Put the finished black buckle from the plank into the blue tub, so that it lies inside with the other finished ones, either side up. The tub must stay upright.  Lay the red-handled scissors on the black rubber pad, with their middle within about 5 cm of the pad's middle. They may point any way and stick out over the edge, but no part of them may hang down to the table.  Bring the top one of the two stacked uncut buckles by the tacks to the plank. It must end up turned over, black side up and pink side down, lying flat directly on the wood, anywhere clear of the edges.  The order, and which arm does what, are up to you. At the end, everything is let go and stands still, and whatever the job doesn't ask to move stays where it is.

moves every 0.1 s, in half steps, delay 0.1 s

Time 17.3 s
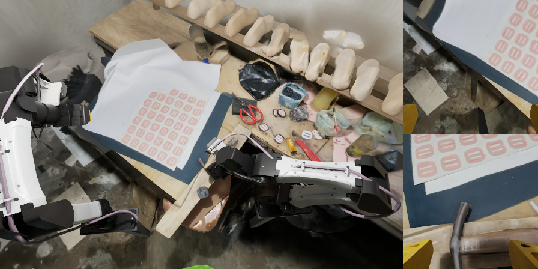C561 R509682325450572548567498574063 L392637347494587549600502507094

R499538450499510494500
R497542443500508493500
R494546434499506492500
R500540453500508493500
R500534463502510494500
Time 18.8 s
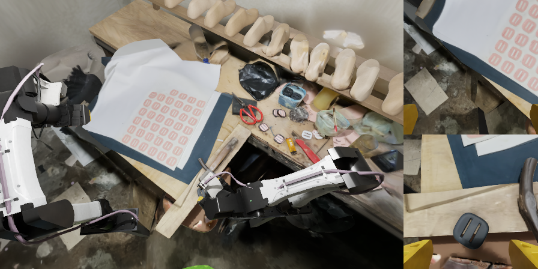C561 R503691300449574543566501575063 L392637347494587549600502507094

R497504498506504499500
R499504502506504499500
R499504502507504498500
R499504502507502498500
R499504502507502498500
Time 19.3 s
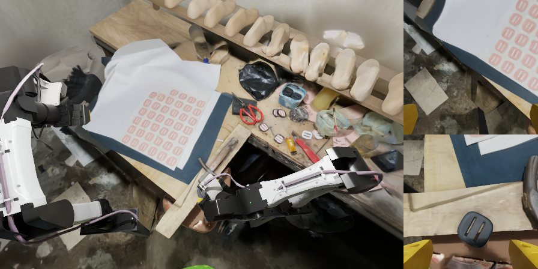C561 R503692300449574544566501575063 L392637347494587549600502507094

R500502503507502498500
hold
hold
hold
hold
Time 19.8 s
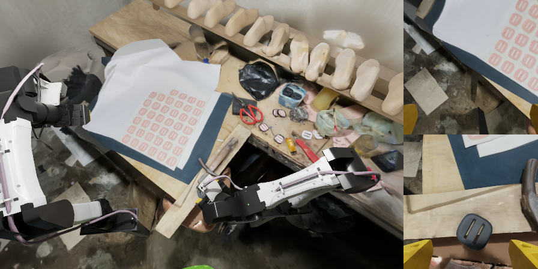C561 R503692300450573546567499574063 L392637347494587549600502507094

hold
hold
hold
R496512505502514501494
R493524510506528502494
R492532514509540501500
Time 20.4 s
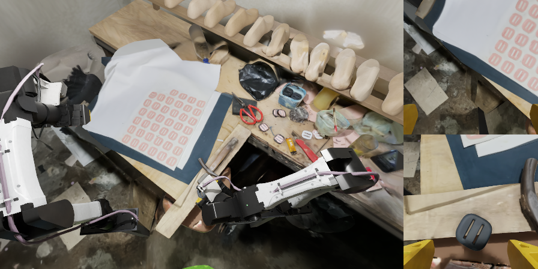C561 R502695300455573551572495569058 L392637347494587549600502507094

R493530520511548505500
R491526523512552511500
R489524522512554514500
R492524521511548515500
R493520517508538516500
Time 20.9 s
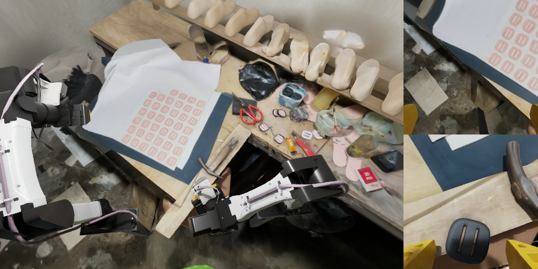C561 R500701302472569567587490547058 L392637347494587549600502507094

R495516514507530515500
R497514510505518511500
R500516510504512508500
R503516510502506504500
R503520510
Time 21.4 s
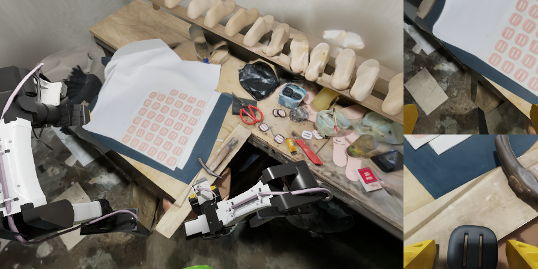C561 R499705303476566571593494536058 L392637347494587549600502507094

R505520511
R511518513
R515516513504502495500
R516514512504502495500
R518514513504502495500
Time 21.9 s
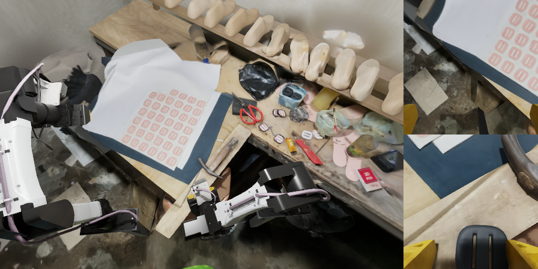C561 R498706303475566571593496536058 L392637347494587549600502507094

R517512515504502495500
R517512515504502495500
R515510511504500495500
R511510508
R508506506
R502502504
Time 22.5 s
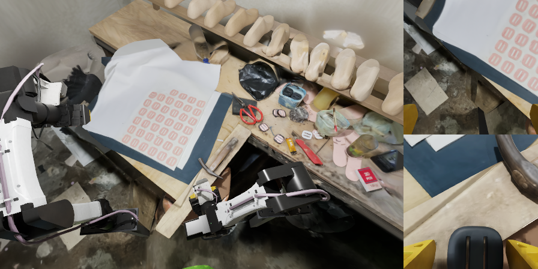C561 R500707303476565572593495536058 L392637347494587549600502507094

hold
hold
hold
hold
R503504500
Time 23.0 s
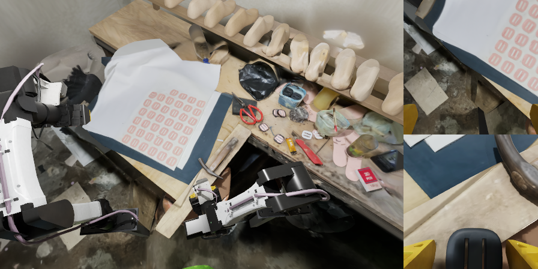C561 R500707304476565572593494536058 L392637347494587549600502507094

R503506500
R503506500
R501504498
R501504498
hold
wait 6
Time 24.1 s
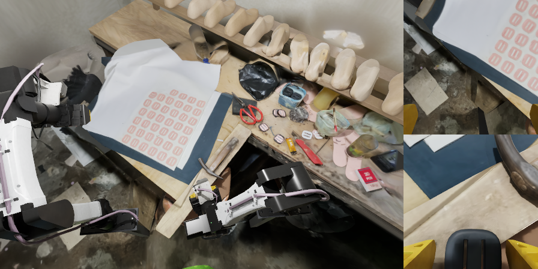C561 R500707304476564572593495536058 L392637347494587549600502507094

R501504498495500506500
R500504497491500516500
R501504498492500514500
R505502496491500506500
R505502496493500500500
R505502496493500500500
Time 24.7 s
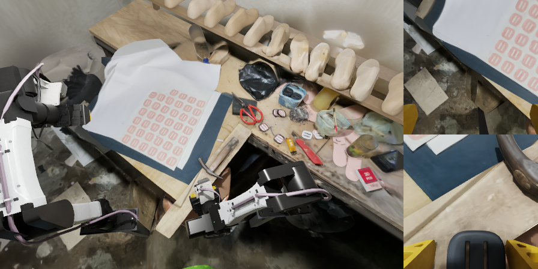C561 R499708304472563572593501536058 L392637347494587549600502507094

R505500496493500500500
R505500496493500500500
R505500496494500501500
R502500497
hold
hold
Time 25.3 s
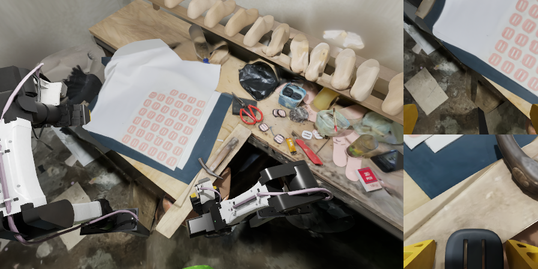C561 R500708304472565571593502536058 L392637347494587549600502507094

hold
R498500499499500502495
R498500499499500502495
R500500500500500500490
R502500501500500500490
R502500501501500498490
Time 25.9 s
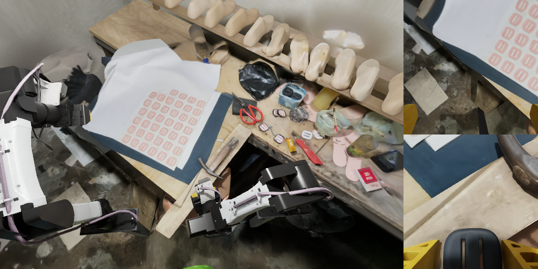C561 R500708304471566570593503536045 L392637347494587549600502507094

R502500501501500498490
R499500502503500500490
R499500502502500501495
R499500502502500501495
R502500501501500498495
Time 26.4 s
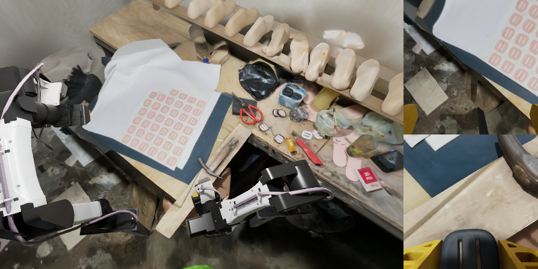C561 R500708304471566570593503536044 L392637347494587549600502507094

R502500501501500498505
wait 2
R499482502
R499464502
R496424502
R482388501499500509500
R456366533501504518500
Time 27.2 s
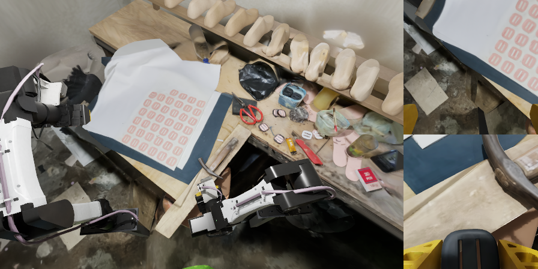C561 R504703305478568570593493536044 L392637347494587549600502507094

R441364563505508524500
R451392583511508515500
R463418584514506508500
R470430585516504505500
R470434562516502509500
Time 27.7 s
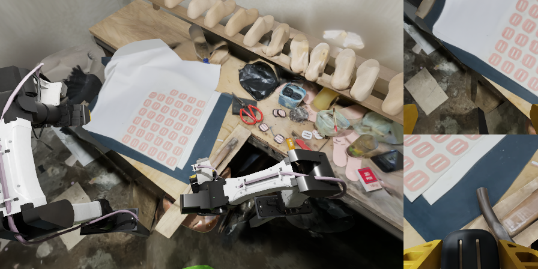C561 R499690319480566572596498528044 L392637347494587549600502507094

R482436561516502509500
R495438571517504510500
R506436586519508511500
R512448565516506505500
R529460558517506500500
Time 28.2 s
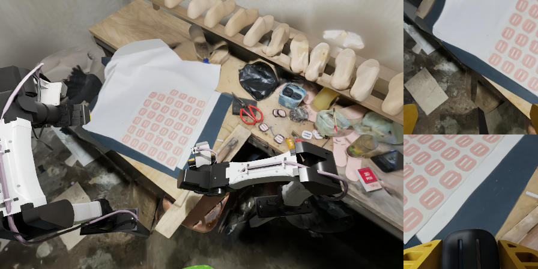C561 R499685332482562576597500524044 L392637347494587549600502507094

R538466560516506502500
R552464571518508503500
R538462553515506503500
R539466551514504501500
R542470558513506502500
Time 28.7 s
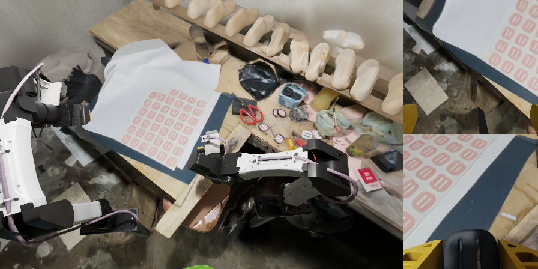C561 R508684344486557581598499518044 L392637347494587549600502507094

R555472567514508501500
R539474548512504501500
R537474547511502498500
R540476554512502501500
R552474565512506501500
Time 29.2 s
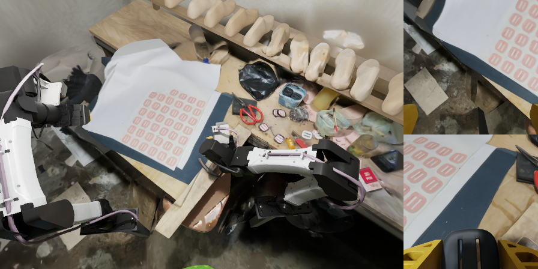C561 R518684355490554584599499513044 L392637347494587549600502507094

R537476544510502500500
R534476545510502500500
R539476551512502501500
R553476563512506501500
R537476544510502500500
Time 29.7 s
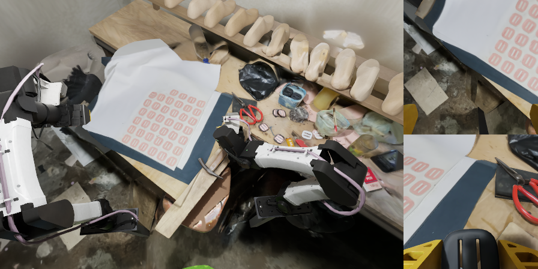C561 R529684366495550586600499506044 L392637347494587549600502507094

R535476543510500500500
R542476548512500501500
R556476556512504501500
R538478540510502500500
R537480537510504500500
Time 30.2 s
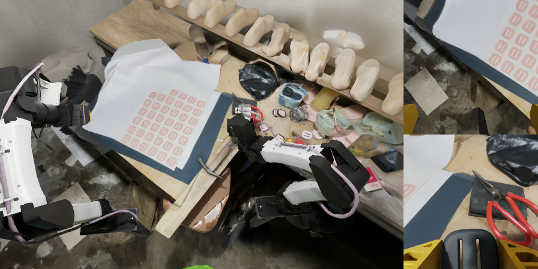C561 R541684376500546589600499501044 L392637347494587549600502507094

R546482541511508498500
R565488550511514498500
R546492536507510498500
R548492533507514498500
R554488537510518497500
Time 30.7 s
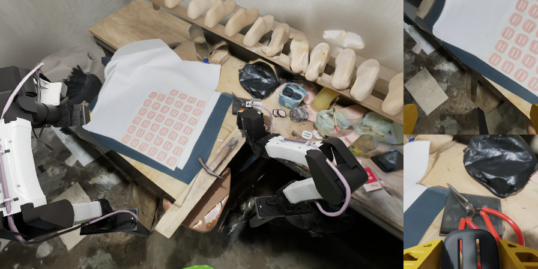C561 R551684382508543590600498492044 L392637347494587549600502507094

R573488543512526497500
R554490532508520496500
R559488528510520497500
R568482532512524497500
R583484536512530497500
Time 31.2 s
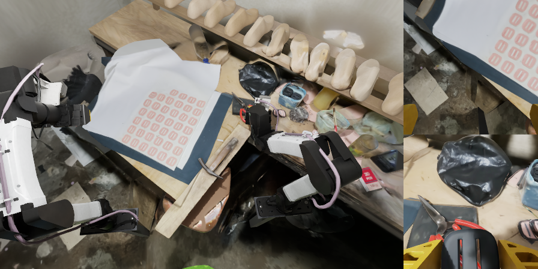C561 R565685388523539589597498476044 L392637347494587549600502507094

R561488525508524496500
R562480528511524495500
R570472534515526496500
R585474540516530495500
R564472534514524495500
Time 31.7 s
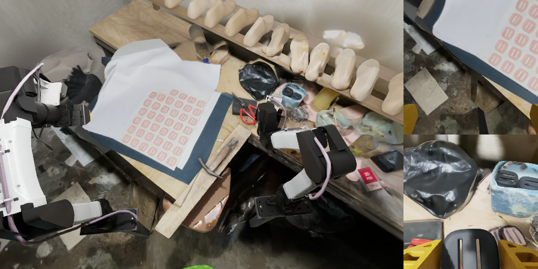C561 R578688391536537586593497462044 L392637347494587549600502507094

R560466539515524496500
R567464547518526496500
R581464552518532496500
R563468539514526495500
R556468549514518495500
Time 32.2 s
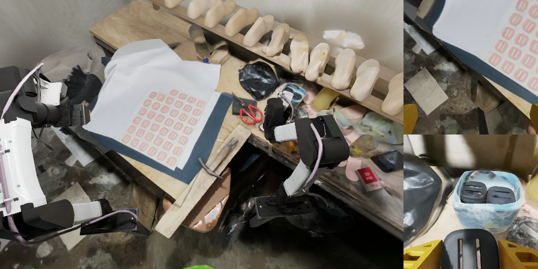C561 R591689396550534580586496448044 L392637347494587549600502507094

R556466563514512498500
R560468574512510497500
R541468560511504498500
R527470557511498498500
R522472558511498498500
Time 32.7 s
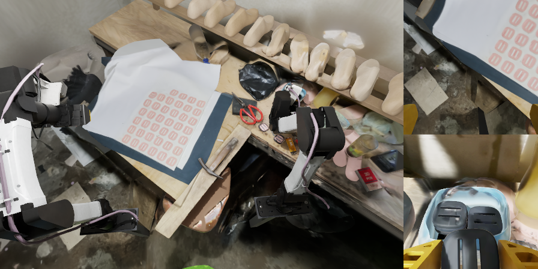C561 R602690405555532577582496443044 L392637347494587549600502507094

R522474558511498498500
R519472551511498498500
R512468541511498498500
R511474535508498499500
R512478534508500499500
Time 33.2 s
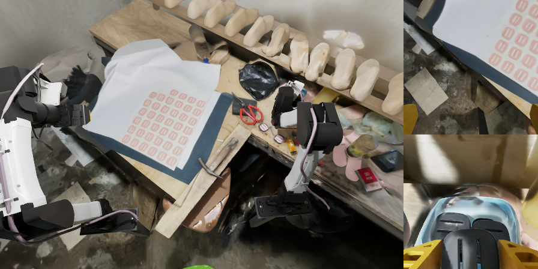C561 R605690410554532578582497444044 L392637347494587549600502507094

R512482534508500499500
R512486534508500499500
R514488532507500498500
R514492532506500499500
R510492527
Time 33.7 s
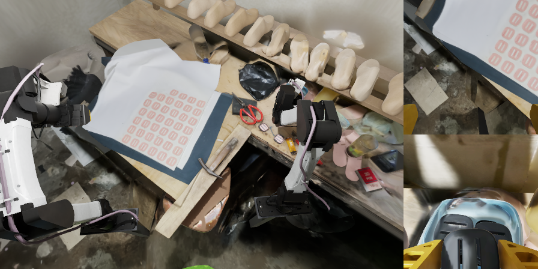C561 R607690414555530578582498443044 L392637347494587549600502507094

R507492520
R505492516
R505492516
R505492516
R505492516
R503494512
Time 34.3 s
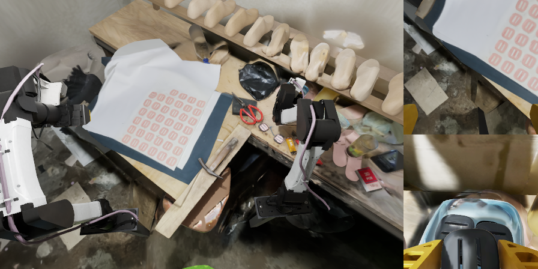C561 R607690415555530578582498443044 L392637347494587549600502507094

R501494508
R501494506
R500494503
R500494503
R500494503
R500494503
R500494500
R500496500
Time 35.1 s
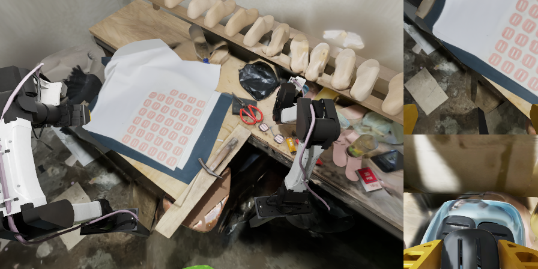C561 R607689416554528579582499443044 L392637347494587549600502507094

R500496500
R500496500
R500496500
R500496500
R500496500
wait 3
R500492500505500496500
R500488503508500493500
R509496509506500492500
R514512515500500493500
R520516520
R517512520
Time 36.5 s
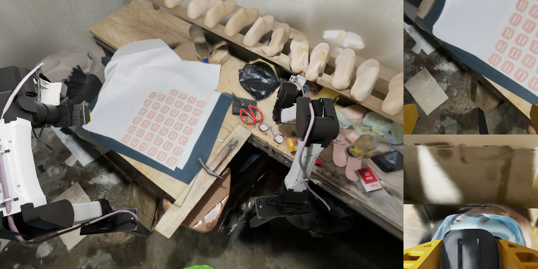C561 R610688419556522580582499443044 L392637347494587549600502507094

R511506518
R505512514
R501520508
R499522504
R498522503
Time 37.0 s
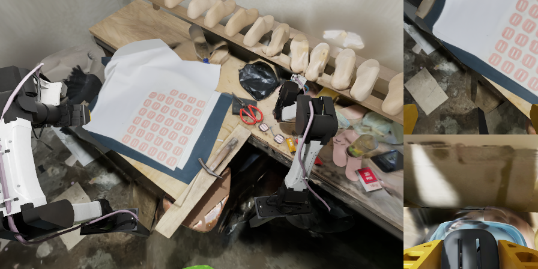C561 R611689421556522580582498443044 L392637347494587549600502507094

R498522503
R499520502
R499516502
R499512502
R499512502
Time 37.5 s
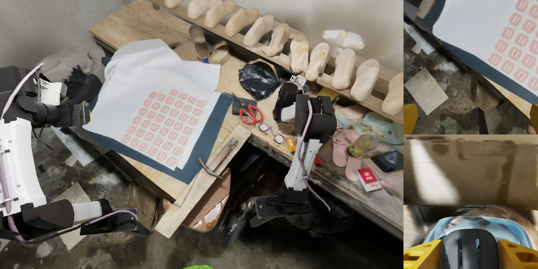C561 R611690422556521580582498443044 L392637347494587549600502507094

R499512502
R497512500
R498512499
R498512499
R498512499
R500512497
R500512497
R500512497
R500512497
R500510497
R500510497
R500510497
R500510497
R500510497
R500510497
R500510497
R498506493
R494500491
R491502486
R487502478
R483502473
R481502469
R483502473
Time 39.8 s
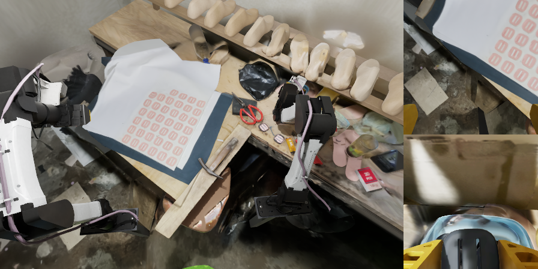C561 R611690420556521580582498443044 L392637347494587549600502507094

R482500474
R480498473
R481498476
R482496477
R481494479
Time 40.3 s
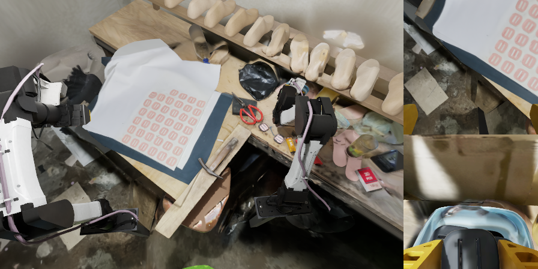C561 R610691418556522580582498444044 L392637347494587549600502507094

R483494480
R485494484
R485494487
R485494487
R485494487
R485494487
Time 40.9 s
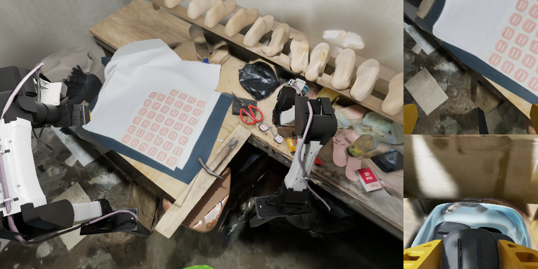C561 R609691417556522580582497443044 L392637347494587549600502507094

R490492490
R494490495
R497490500
R499490502
R499490502
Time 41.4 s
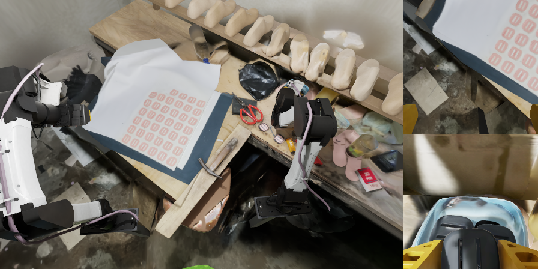C561 R608692415556523580582497443044 L392637347494587549600502507094

R499490502
R499490502
R500490503
R500492503
R500492503
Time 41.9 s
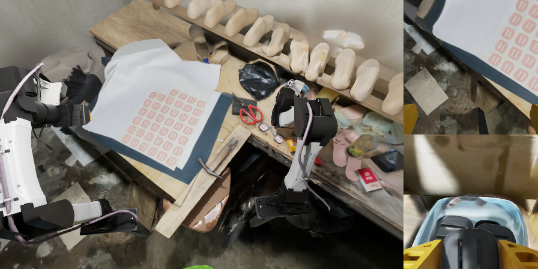C561 R608691415556523580582498443044 L392637347494587549600502507094

R500492503
R500492503
R500492503
R500494503
R500494503
R500494503
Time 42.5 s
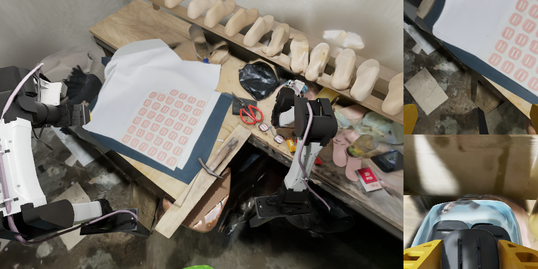C561 R608691415556523580582498443044 L392637347494587549600502507094

R500494503
R499494502
R499494502
R499494502
R499494502
R502494501
R502494501
R500496500
R497496498
R493496492
R491498489
R490500483
R493502480
R497504483
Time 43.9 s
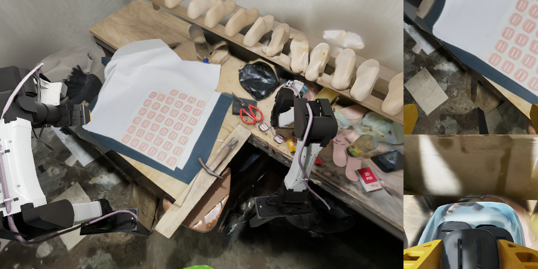C561 R606690414555522581583498444044 L392637347494587549600502507094

R501504488
R503506492
R503506492
R503506492
R503506492
R503506492
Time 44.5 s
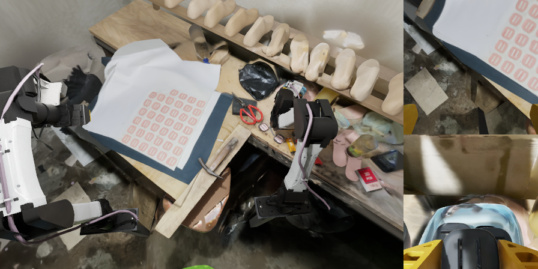C561 R605690413555522581583498444044 L392637347494587549600502507094

R502504494
R502504497
R501504498
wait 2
R503496502
R505490506498500503500
R511486513
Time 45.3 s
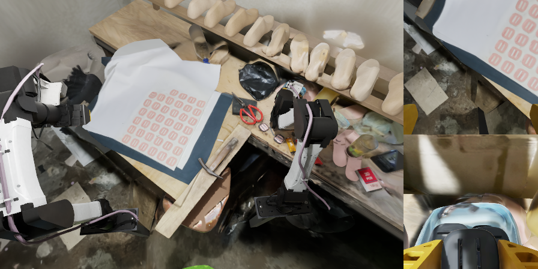C561 R606691412556523580582497443044 L392637347494587549600502507094

R515480521499500504500
R514478525
R514474528505500504500
R516476529505500506500
R519476531505500506500
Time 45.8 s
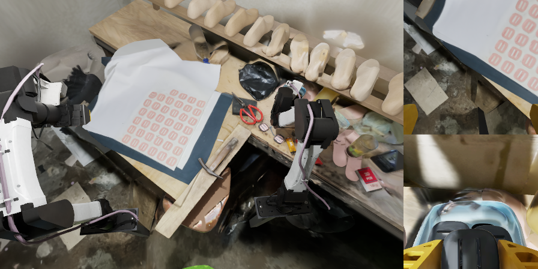C561 R606691414556528578582494443044 L392637347494587549600502507094

R520476527508500506500
R517482525509498504500
R515488523508498503500
R513490522506498505500
R512490521505498504500
